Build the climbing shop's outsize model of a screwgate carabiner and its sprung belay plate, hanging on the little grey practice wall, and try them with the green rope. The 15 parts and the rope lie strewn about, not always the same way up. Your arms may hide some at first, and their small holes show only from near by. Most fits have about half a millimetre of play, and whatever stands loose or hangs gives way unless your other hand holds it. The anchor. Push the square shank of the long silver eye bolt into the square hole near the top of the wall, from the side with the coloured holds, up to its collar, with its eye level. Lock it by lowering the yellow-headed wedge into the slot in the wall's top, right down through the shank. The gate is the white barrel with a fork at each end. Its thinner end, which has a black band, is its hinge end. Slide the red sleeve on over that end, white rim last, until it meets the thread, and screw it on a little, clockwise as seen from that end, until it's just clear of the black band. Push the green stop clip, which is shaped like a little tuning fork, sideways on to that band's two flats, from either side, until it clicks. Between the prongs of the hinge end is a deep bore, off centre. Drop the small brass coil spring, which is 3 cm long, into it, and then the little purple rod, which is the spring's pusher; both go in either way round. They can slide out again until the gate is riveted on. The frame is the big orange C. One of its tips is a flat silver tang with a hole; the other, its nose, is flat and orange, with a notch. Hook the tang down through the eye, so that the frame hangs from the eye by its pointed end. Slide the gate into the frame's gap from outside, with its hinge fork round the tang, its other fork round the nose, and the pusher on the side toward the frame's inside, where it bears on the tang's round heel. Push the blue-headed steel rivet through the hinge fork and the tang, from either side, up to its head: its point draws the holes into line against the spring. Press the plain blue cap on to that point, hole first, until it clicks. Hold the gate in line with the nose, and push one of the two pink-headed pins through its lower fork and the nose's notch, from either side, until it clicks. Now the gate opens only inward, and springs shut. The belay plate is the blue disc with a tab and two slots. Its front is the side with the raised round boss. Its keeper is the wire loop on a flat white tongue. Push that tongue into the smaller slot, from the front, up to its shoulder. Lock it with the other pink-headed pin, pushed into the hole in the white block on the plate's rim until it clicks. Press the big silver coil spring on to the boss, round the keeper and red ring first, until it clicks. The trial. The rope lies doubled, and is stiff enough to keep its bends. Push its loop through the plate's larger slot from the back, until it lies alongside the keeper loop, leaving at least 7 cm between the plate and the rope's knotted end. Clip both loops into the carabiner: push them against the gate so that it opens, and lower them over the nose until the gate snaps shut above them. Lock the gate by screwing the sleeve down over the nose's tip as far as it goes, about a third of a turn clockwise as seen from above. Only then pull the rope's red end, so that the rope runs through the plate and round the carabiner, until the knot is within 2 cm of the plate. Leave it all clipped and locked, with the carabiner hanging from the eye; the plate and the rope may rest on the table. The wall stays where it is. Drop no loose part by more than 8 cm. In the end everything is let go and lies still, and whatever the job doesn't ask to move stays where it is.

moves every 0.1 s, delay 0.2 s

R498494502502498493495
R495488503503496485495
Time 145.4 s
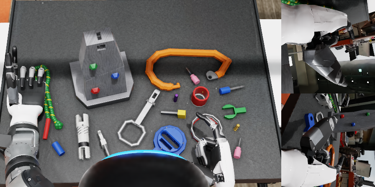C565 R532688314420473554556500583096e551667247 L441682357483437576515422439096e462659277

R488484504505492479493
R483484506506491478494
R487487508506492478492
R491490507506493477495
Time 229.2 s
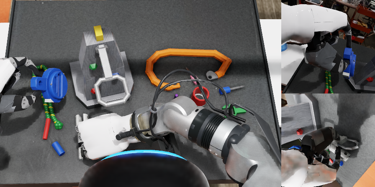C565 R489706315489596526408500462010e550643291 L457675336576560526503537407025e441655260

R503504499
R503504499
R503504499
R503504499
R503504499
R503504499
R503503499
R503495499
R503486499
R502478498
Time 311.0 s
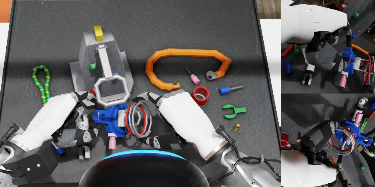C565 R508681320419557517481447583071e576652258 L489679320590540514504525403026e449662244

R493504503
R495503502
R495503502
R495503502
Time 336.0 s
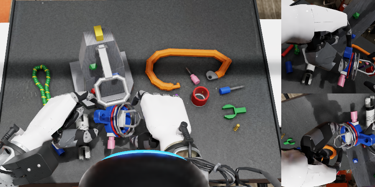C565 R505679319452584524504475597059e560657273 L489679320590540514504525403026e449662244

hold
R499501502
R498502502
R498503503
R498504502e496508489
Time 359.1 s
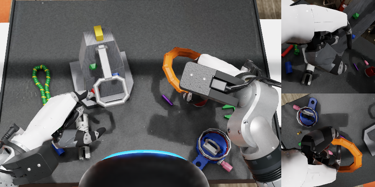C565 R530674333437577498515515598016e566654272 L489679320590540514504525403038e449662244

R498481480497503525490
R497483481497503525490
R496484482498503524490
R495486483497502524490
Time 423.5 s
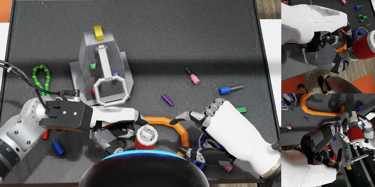C565 R525667307410543508473432568048e586636258 L509681304566543438439482423028e442647274

R499504509479501509500 L504505519524504503490
R500504509481501508500 L505505518522504502490
R500503509484502507500 L505504516519503502490
R501502509488502506500 L504503514515503502490
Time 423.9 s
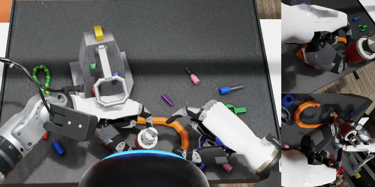C565 R523670307407536496477450584048e584638261 L510684310561560449435501424028e443647275

R502500509492502504500 L503501511511502501490
R501500509493502504500 L503499507507501500490
R500500509492501504500 L501499504504500500490
R499501509491501504500 L502498503
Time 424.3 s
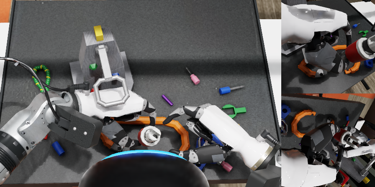C565 R522672308405530491479461590048e583640262 L511685313558568455433509426028e444647276

R500502509491502504500 L502498502
R501501509494502503500 L501498502
R502499509498503502500 L502497502
R504497509 L502497502
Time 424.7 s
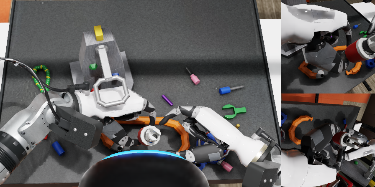C565 R521674308404525486480472594048e582641263 L511685313558568456433510426028e444647276

R504496508 L501497502
R504496508 L502497502
R504496508 L502497502
R504496508 L501498502
R504496508 L501497502
R504496508 L501497502
R504496508 L501497502
R503495507 L501497502
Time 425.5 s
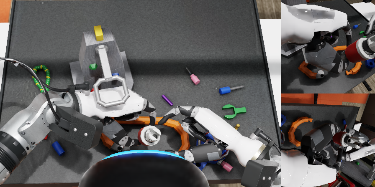C565 R521674309404524487480473594048e582642263 L511685313558568456433510426028e444647276

R503495506 L501497502
R502495506 L501497502
R502495506 L501498502
R502495506 L501498502
R502495506 L501498502
R502495505 L501498502
R502496505 L501498502
R502498503 L501498502
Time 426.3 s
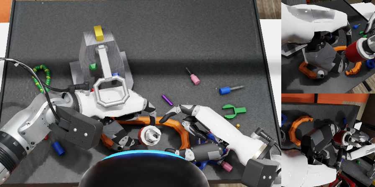C565 R521674309404524488481472594048e582642264 L511685313558568456433510426028e444647276

R502498502 L501498502
R501498502 L501498502
R501499502 L501498501
R501499502
R501499502
R501499502
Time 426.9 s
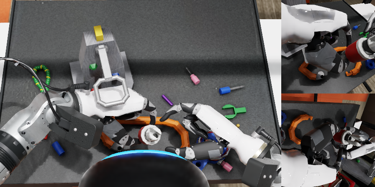C565 R521673310404524489482472594048e582642264 L511684313558569457433511427028e444647276

R501499502
R501499501
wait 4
R494501501
R489503501
R487504500501499500500
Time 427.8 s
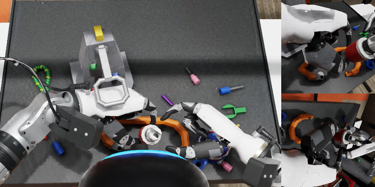C565 R521673310403524489482471594048e581642264 L511684313559569457433511427028e444647276

R487505498
R489504498
R491504499
R493502498
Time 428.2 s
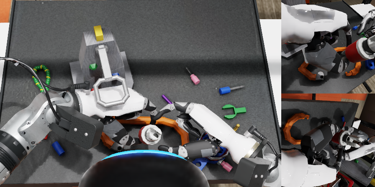C565 R518674311403523489483470594048e581643264 L511684313559569457433511427028e444647276

R492502497
R491502497
R491502497
R494502497
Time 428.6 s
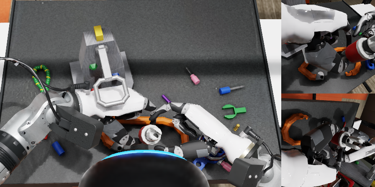C565 R515675311403523490483470594049e580644264 L511684313559569457433511427028e444647276

R496501498
R497501498
R497501498
R497500498
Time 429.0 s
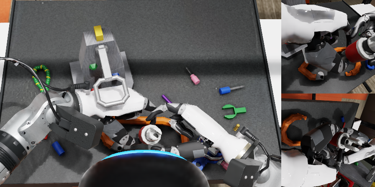C565 R514675311403524490483470594049e580644265 L511684313559569457433511427028e444647276

R498500498
R498500497
R498500498
R498500498
R498501498
R498501498
R498501498
R498501498
R498501498
R499501498
R499500498
